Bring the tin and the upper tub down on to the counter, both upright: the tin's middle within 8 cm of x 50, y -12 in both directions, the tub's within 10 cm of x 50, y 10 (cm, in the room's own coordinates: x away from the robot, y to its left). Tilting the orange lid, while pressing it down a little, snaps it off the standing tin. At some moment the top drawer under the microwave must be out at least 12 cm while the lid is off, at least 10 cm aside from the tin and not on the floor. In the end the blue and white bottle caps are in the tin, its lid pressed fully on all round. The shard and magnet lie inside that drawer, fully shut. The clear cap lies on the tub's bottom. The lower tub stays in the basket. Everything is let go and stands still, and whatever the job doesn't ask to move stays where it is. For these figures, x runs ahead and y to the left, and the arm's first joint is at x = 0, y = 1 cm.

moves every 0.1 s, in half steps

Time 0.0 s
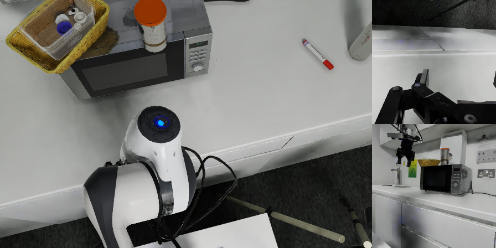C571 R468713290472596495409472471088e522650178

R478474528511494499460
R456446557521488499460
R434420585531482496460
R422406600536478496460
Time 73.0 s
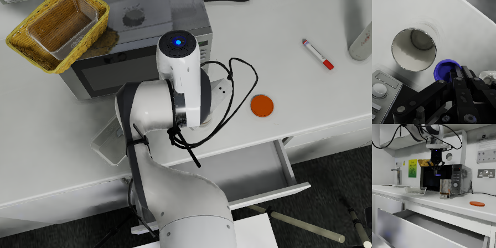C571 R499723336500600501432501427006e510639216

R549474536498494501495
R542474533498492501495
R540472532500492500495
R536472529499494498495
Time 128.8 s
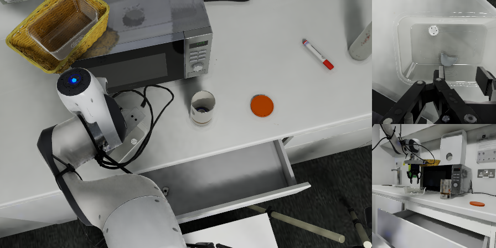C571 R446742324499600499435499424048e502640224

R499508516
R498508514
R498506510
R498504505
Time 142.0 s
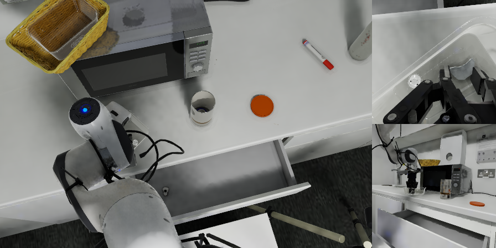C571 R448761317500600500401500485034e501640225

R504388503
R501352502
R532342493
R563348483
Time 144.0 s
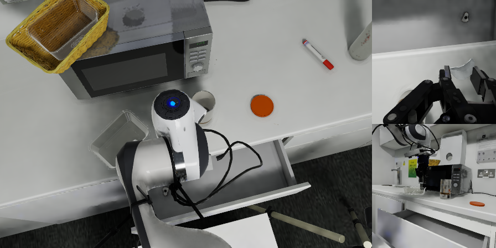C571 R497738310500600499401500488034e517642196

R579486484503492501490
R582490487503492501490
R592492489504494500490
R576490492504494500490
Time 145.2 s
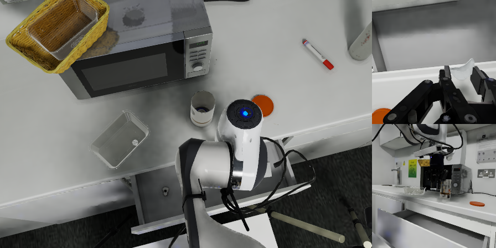C571 R533744307499600499401499488034e518643194

R582498505504494498490
R585498506504492498490
R597500507504492498490
R582496509502494499490
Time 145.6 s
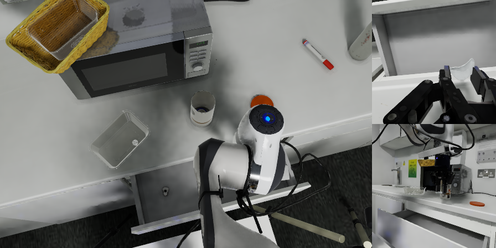C571 R542747306499600499401499487034e519643195

R583502511502494499490
R587510514501494497490
R594520515503494496490
R577512512500494496490
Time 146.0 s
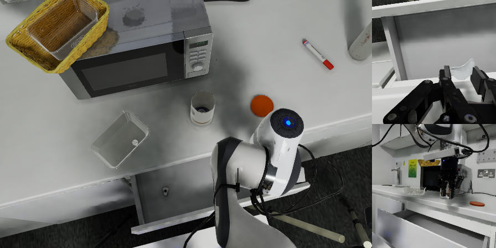C571 R554752306498600500401498488034e520642200

R560530513500494496490
R543546515500492496490
R536564516501492497490
R527552514501492497490
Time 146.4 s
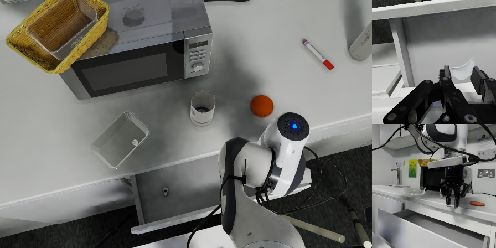C571 R560761306500600499401500487034e520641208

R515560513502494499490
R506564517503494501490
R500574518504494503490
R500558518504496503490
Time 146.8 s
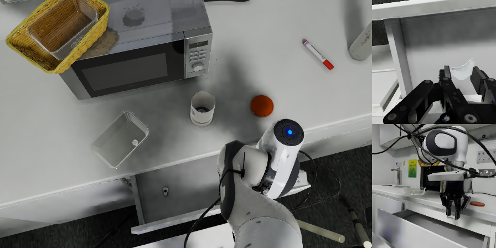C571 R561771306501600499401501487034e520640216

R502564517
R502566519503496501490
R502576519503494501490
R504560518503494501490
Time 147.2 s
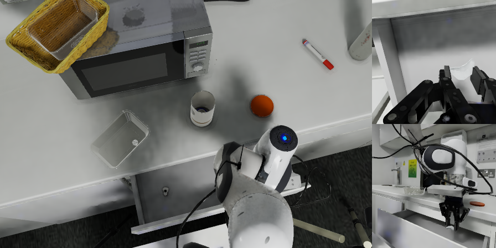C571 R561784306500600499401499487034e519641229

R506560517502494499490
R507554519504494498490
R505550520504494500490
R503538521504494500490
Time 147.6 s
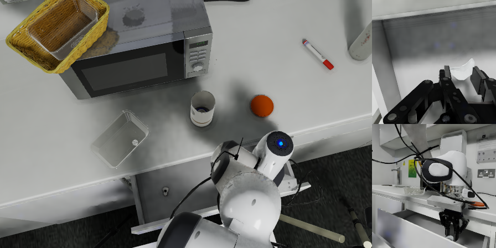C571 R562793306500600499401500488034e517644240

R501532521502494499490
R501522524504492498490
R501516526504494500490
R503510530504494500490
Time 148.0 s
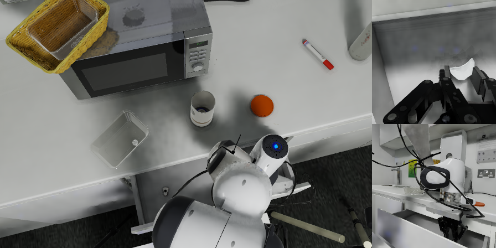C571 R561800305501600498401500487034e515646248

R505504529505494502490
R506500530505494502490
R506500530505494502490
R506502530505494502490
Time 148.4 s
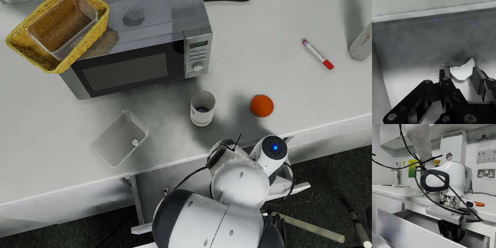C571 R561803305500600498401500487034e515648251

R504498531504494500490
R504494531504494500490
R502490532506494499490
R502486532507494501490
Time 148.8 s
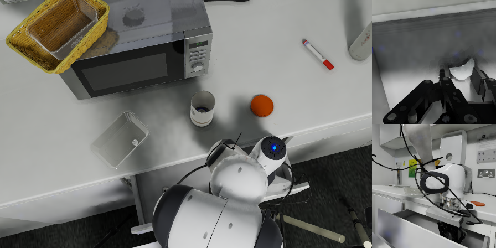C571 R561804305501600497401500487034e515649253

R502484532507494501490
R501482530505494502490
R501482530505494502490
R501482530505494502490
R501482530505494502490
R501482530505494502490
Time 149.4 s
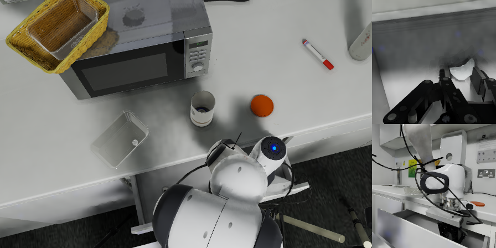C571 R562805305501600498401501486034e515649253

R501482530505494502490
R499484525505496502490
R497488517
R495492507
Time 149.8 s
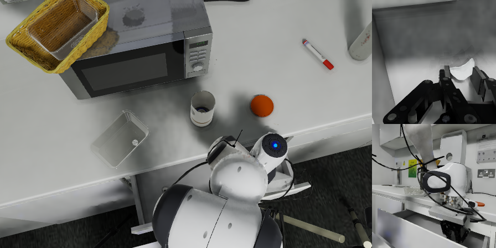C571 R563803309502600500401502485034e515649253

R494494501
R493496499
R493496499
R493496499
R493496499
R493496499
R493496499
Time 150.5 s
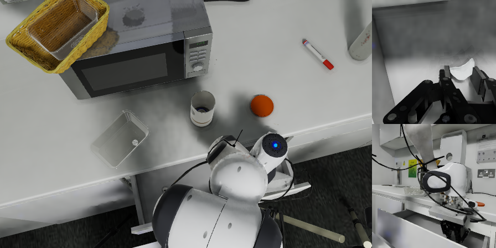C571 R562803309501600500401501484034e515649253

R496496500
R496494500
R498494501
R498496501
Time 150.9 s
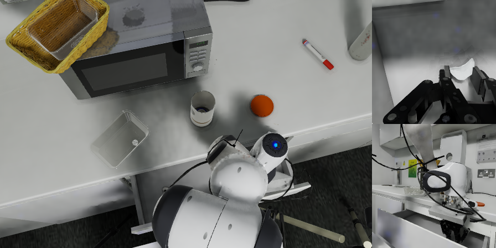C571 R562803309501600500401501484034e515649253

hold
hold
hold
R499498498500500500514
R499498498500500500513
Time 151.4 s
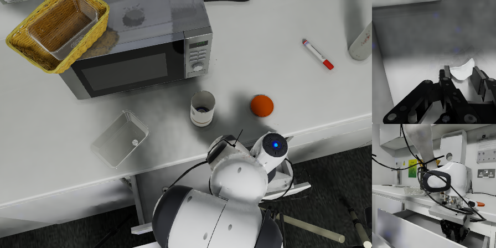C571 R562803309500600500401500484036e515649253

R499498498500500500513
R499498498500500500507
hold
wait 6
R501454497
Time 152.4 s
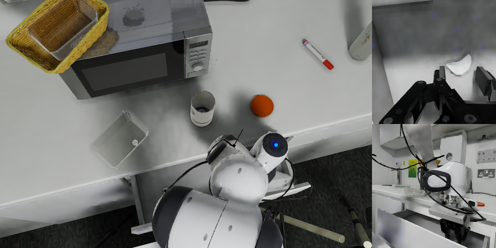C571 R562802309500600500401500484047e515648251

R500406496
R498362496
R489336501504504505500
R507348479506504508500
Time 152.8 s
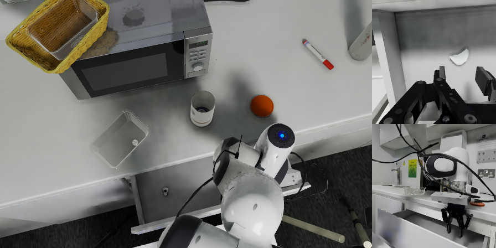C571 R564789308502600497402502482047e517643238

R530370457505502511500
R555414440503500512500
R568450434501500511500
R573474436500496509500
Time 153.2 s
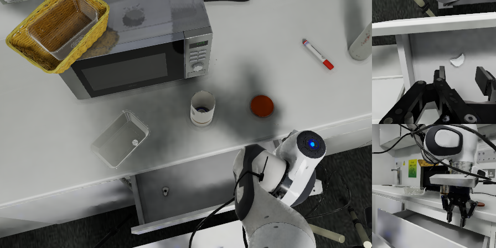C571 R569773301495600500402495483047e523641216

R559488456498496505500
R562492459497494504500
R567490459495494504500
R579488451495492504500
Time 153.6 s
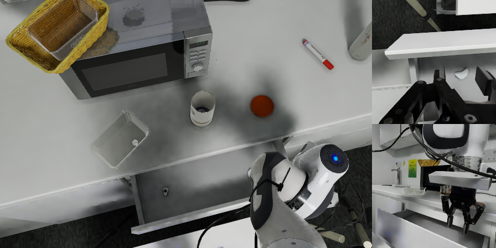C571 R578772291490599499402490481047e524641212

R569488462497494504500
R572488461497496504500
R574488460496496506500
R581488452496496506500
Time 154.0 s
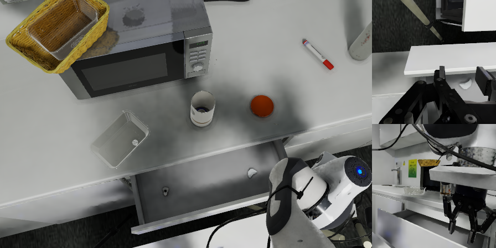C571 R586770283485599498404485478047e525641211

R572490465495496504500
R566522475495496503500
R556552486494496501500
R546554493492498497500
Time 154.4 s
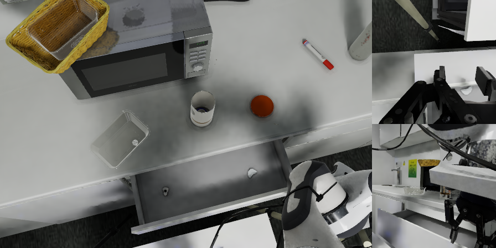C571 R591773278479598500405480477047e526641216

R543570506489498492500
R539580521492498488500
R534566534495498489500
R532550538495498489500
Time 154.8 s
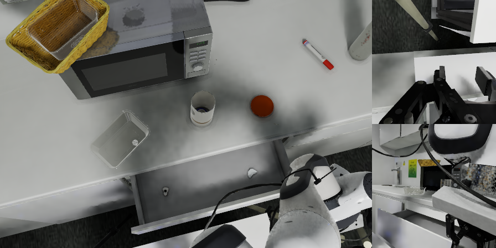C571 R591781279478598500405479477047e525642230

R531530541495498489500
R528516544497500490500
R523506562507502492500
R515502577517504494500
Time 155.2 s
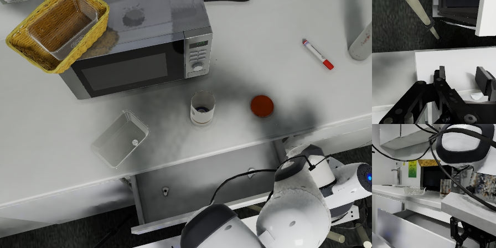C571 R590784284479598499405479477047e524644239

R509502593525504497500
R505500611530506499500
R508498599525506497500
R507496606526506499500
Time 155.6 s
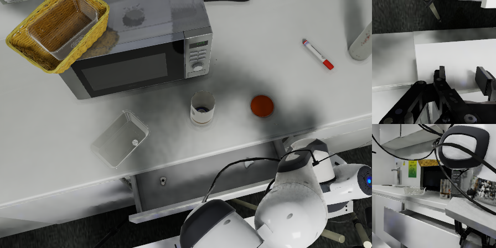C571 R588784295475596514405479476047e524645241

R506496608528506498500
R509500591523506498500
R507500597525506497500
R505502602528506498500
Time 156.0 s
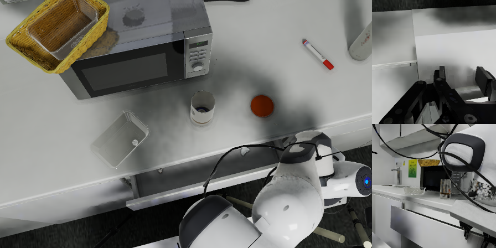C571 R585783305473593525405479476047e524646243

R509504587523506498500
R509504587521506499500
R509504582519504498500
R507506579517504498500
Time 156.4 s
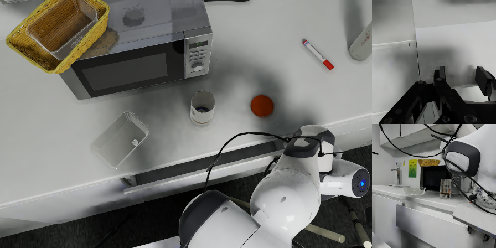C571 R583782315472588537405480476047e524647246

R509506569514504498500
R510508562510502497500
R511508555
R510510548
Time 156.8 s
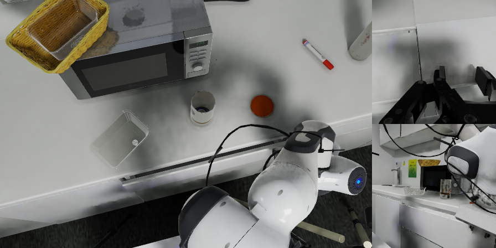C571 R582782323472586543405481476047e524648248

R511510541
R510510539
R510510539
R509512542
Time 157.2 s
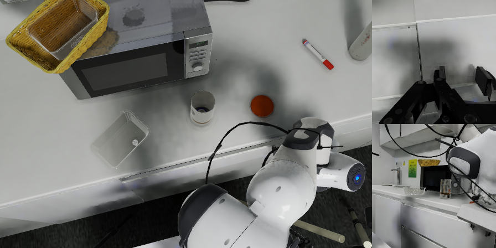C571 R582781325472586544405482475047e524648249

R507512543
R508512540
R508512536
R510512531
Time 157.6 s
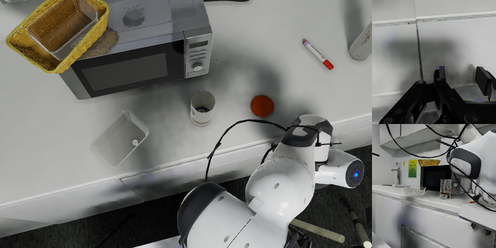C571 R582781327472586544405482474047e524649250

R511512528
R510512526
R509512522
R507510519
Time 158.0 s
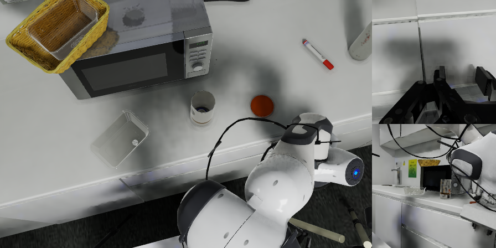C571 R582782328473586544405483475047e524649251

R506510517
R505510515
R505508515
R505508515
R505508515
R505508515
R505508515
R505508515
R504506513
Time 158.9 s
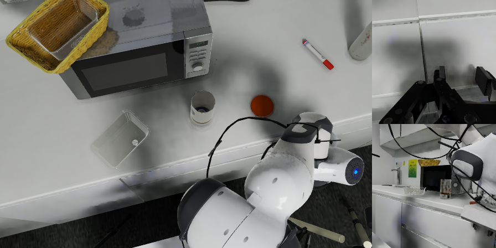C571 R583783329473586543405482476047e524650252

R502504513
R500500513
R497498512
R497498512
R497498512
R497498512
R497498512
R497498512
R497498512
R497498512
R506494484497500499500
R511490455492500497500
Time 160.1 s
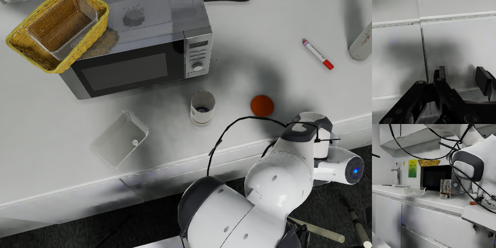C571 R583783329473586543405482476047e524650252

R516470432487500495540
R521452410481500493540
R508406425480502492539
R490368447480506490530
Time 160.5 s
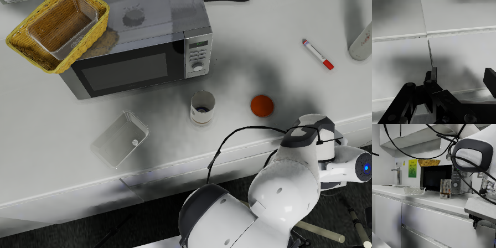C571 R589777321477591533404483478071e524647246

R470340470481508489521
R461330483483508488512
R450342502482510486500
R444358514479510488500
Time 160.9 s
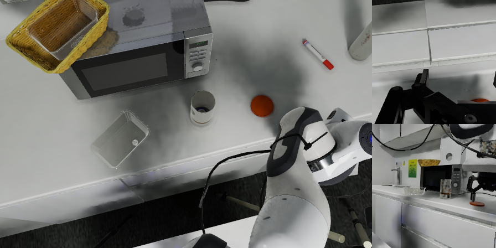C571 R585753323485596524402489483088e522641228

R444410536479508488500
R450460553479506488500
R456502561477506489500
R475522541480504490500
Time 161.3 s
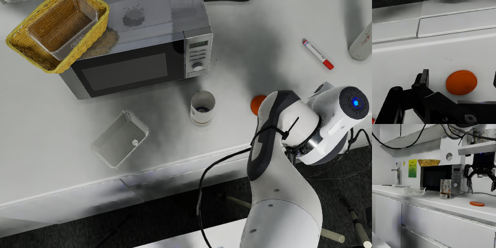C571 R575742333489598518401491487088e520641225

R484532545479504488500
R486532549479504488500
R485528556479504488500
R487522546481504489500
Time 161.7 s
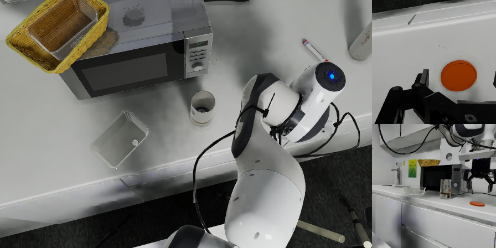C571 R570746343493599512401494490088e518642235

R491520542481504489500
R496518533484504490500
R501514526484504490500
R503512521487502491500
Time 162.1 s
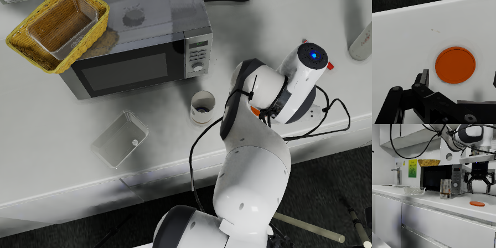C571 R566748350496600507400496492088e516645244

R507510514488502493500
R508508507488502493500
R511508504490502494500
R510508502490502494500
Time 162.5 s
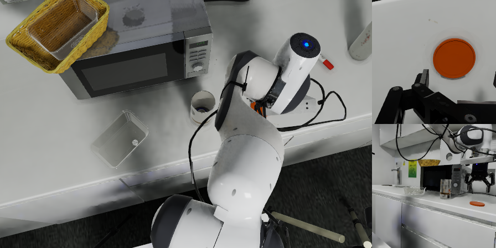C571 R565749354497600504400497492088e515647249

R507508501490502494500
R507506501490502494500
R507506497490500494500
R512504492493500495500
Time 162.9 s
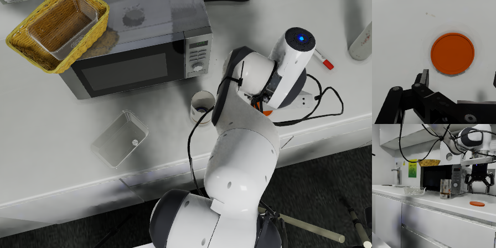C571 R564749357498600503400498493088e514648251

R515504486493500495500
R516502483494502496500
R517502481494502496500
R517502481494502496500
R517502481496500495500
R517502481496500495500
R517502481496500495500
R517502481496500495500
R517502481496500495500
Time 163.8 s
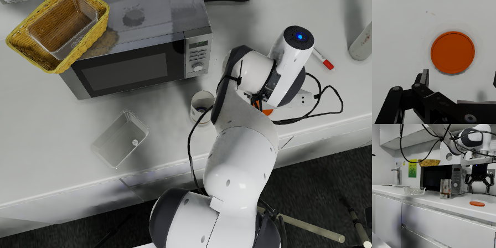C571 R564749357499600502400499493088e514648252

R515502481496500495500
R512502483
R505502487
R500502491
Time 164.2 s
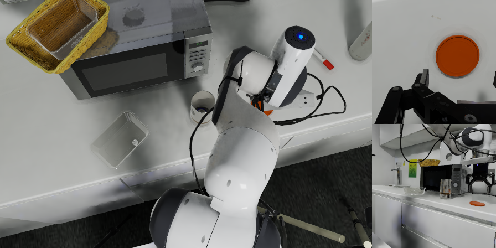C571 R566749356500600501400500493088e514648252

R500502491
R498502492
R498502492
R498502492
R498502492
R498502492
R498502492
R499502494
R497500495
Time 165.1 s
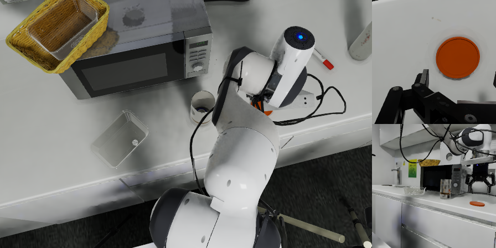C571 R566750355500600500400500493088e514648252

R498500496
R498500496
R498500496
R498500496
R498500496
R498498496
R498498496
R497498499
R497498499
R497496499
R496520497
R494540496
R494540496
R496546502
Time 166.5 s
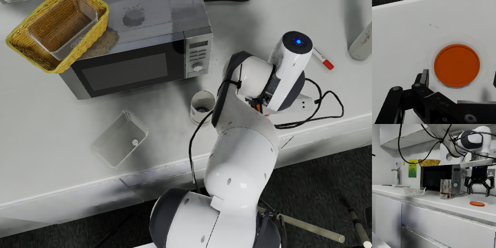C571 R565754353500600498400500493088e514648252

R496546506
R496544511
R497540512
R496534515
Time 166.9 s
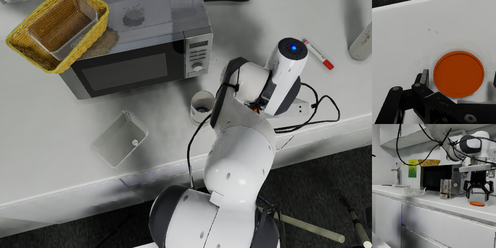C571 R565759352501600498400501493088e514649253

R496530515
R495526518506500504500
R495526518506500504500
R495526518506500504500
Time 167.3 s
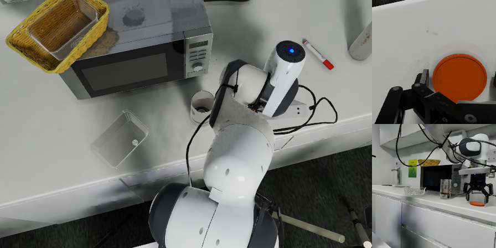C571 R565762352501600497400501494088e514650254

R497524517506500504500
R497518517506498504500
R499514516505498502500
R500510518508498503500
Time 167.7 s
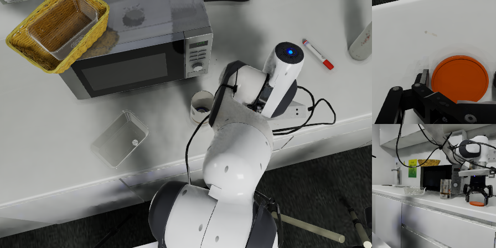C571 R565764352501600497400501494088e513650255

R500508518508498503500
R499508516506498504492
R499508516506498504492
R497508517506498504494
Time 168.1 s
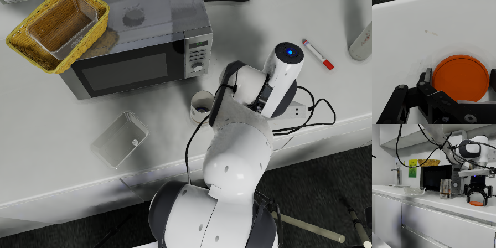C571 R565764352501600497400501494080e513650256

R499508516506498504500
R499508516506498504500
R499508516506498504500
R499508516506498504500
R499508516506498504500
R500506513
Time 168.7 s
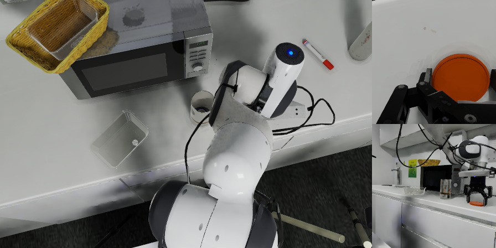C571 R565764353500600499400500494080e514650256

R502506508
R501504506502498499480
R500504504500498500480
R501506502500500500483
